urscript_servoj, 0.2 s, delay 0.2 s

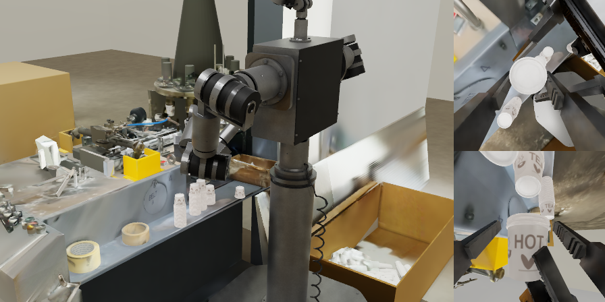R joints -23 108 107 41 -91 -21 -148, 415 49 188, 28 71 -64, -93 36 0, 65. L joints -106 -105 151 -91 0 83 -13, 414 56 218, 32 -37 -87, -77 -64 0, 37. Camera -758 1444 939, 55 -76 -34, -81 -59 0
servoj([-0.3965, 1.8916, 1.8669, 0.7113, -1.5913, -0.3603, -2.5789]) # right
rq_move(41) # right
servoj([-1.8539, -1.8361, 2.6376, -1.5806, -0.0080, 1.4448, -0.2354]) # left
rq_move(134) # left

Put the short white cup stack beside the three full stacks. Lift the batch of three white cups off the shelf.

servoj([-0.4112, 1.8762, 1.9129, 0.7098, -1.6262, -0.3437, -2.5929]) # right
rq_move(38) # right
rq_move(140) # left
